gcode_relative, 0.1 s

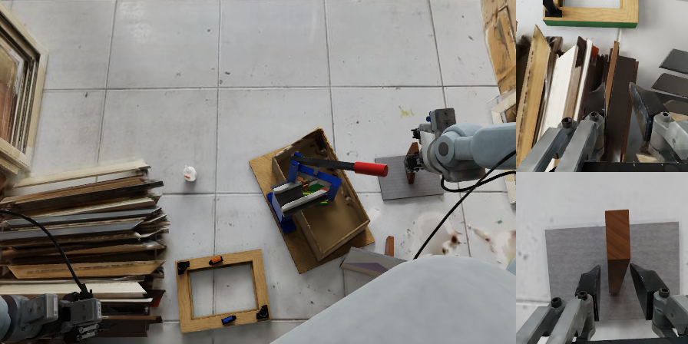R 323 -530 42, 24 -11 -97, -40 -92 0, 30. L 343 227 120, -17 -47 -86, -94 33 0, 23. Camera 105 27 1190, 32 -18 -93, -50 -87 0

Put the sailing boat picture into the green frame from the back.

T1 G91 G1 X1.0 Y0.0 Z-2.6 A0.0 B0.0 C0.0 S30.2
T2 G91 G1 X0.0 Y0.0 Z0.0 A0.0 B0.0 C0.0 S22.1
